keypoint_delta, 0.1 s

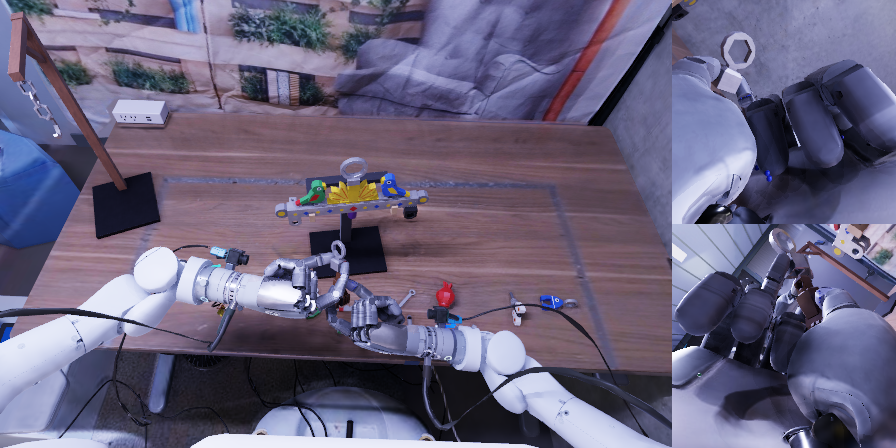R 7 675 347, -52 -33 78, 71 33 62, 15, tips -46 -153 236, -44 -175 237, -19 -135 143, 4 -133 146, 21 -137 140. L 5 632 372, 68 -20 71, 65 -29 -70, 15, tips -77 154 214, -78 180 216, -35 141 113, -14 141 110, 7 145 107. Camera 881, 0 81 58, 100 0 0

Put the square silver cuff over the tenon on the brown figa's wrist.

R500500500511505509490495491i500500500m500500500r500500500 L499504499492502509512493488t500500500i500500500r500500500l500500500
